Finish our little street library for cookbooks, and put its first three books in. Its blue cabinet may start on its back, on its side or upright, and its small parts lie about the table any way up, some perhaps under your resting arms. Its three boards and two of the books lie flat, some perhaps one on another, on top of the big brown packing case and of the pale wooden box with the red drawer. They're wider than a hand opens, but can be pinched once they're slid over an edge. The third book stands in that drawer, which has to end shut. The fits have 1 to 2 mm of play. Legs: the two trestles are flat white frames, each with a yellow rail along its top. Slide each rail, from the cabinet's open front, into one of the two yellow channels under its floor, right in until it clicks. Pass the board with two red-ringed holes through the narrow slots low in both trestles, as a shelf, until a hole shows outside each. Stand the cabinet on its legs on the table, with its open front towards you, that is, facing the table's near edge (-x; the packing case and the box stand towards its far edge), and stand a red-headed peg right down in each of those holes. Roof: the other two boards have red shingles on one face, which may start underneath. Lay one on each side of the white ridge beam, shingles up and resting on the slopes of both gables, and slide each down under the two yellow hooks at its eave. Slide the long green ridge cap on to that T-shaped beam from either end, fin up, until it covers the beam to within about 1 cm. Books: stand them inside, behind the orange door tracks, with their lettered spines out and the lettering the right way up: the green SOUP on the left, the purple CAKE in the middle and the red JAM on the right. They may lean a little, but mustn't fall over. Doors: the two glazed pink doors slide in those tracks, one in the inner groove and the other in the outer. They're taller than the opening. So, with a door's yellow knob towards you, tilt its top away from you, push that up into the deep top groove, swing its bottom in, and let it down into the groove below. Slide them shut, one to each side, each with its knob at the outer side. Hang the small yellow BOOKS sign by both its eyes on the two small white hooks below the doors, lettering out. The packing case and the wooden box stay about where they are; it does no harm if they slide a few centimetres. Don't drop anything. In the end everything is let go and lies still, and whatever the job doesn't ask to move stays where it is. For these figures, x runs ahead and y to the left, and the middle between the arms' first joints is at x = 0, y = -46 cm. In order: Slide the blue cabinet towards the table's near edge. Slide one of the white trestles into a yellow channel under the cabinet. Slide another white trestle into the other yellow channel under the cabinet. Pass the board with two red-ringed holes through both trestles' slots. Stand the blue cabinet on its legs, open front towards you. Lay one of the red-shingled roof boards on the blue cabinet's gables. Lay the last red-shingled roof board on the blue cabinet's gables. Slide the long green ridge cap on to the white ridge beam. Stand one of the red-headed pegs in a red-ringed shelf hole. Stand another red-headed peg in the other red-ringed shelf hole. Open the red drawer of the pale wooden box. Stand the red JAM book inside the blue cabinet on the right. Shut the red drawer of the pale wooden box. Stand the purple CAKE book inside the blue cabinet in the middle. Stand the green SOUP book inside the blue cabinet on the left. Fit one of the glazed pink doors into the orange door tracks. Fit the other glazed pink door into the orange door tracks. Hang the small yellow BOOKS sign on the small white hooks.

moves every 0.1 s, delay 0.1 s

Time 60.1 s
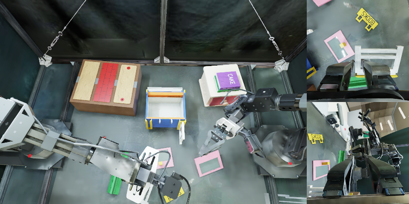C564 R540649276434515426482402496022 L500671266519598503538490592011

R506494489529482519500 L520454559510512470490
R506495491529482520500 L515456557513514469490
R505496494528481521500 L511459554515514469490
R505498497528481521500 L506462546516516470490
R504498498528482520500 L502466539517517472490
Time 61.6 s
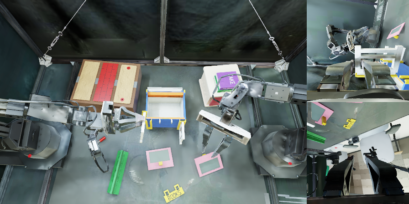C564 R546650278468570436586493449022 L498635299599509493509401507012

R493499517527476520500 L505525522506491493490
R492498517526476519500 L503515514500494498490
R491497519526475518500 L501509509498497501490
R490497520526475518500 L501509506498498501490
R489496521527474517500 L501509505
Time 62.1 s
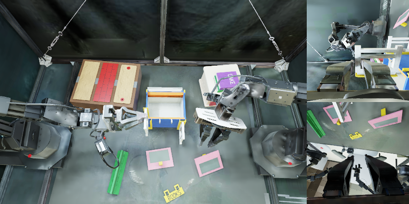C564 R544652286469585456595531494022 L499639303600499500499400498011

R488495521527474517500 L501508505
R487494522527473516500 L501508505
R485493522526473515500 L501508505
R484492523526473514500 L501508505
R483493522527473514500 L501508504
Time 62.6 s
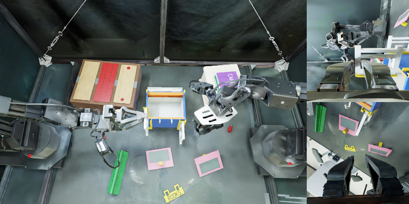C564 R540652294467591475581541542022 L499639304600499500499400498012

R482492521527473513500 L501508504
R481491521527472512500 L501508505
R480490521527472511500 L501509505498499502490
R480488520527472510500 L501508505
R479487519528472509500 L501508505498498502490
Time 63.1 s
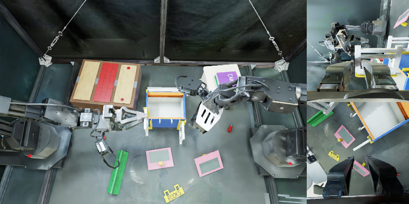C564 R535651304460592495548525584022 L499639303600499500499400497012

R478487518528472509500 L501508504498499502490
R477485516528472509500 L501508504
R477485514528473508500 L501507504
R477483512528473508500 L501507505
R476483511528473507500 L501507505498498501490
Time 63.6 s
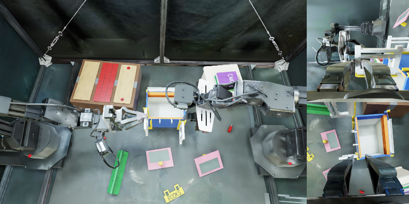C564 R528647311452587513505488599022 L499640303600499499499400497012

R482486507518482506500 L501507505498498501490
R489489503508492504500 L501508505498498502490
R493491501503498503500 L501508504
R495492501502499503500 L501508503
R495493500501499503500 L501507504
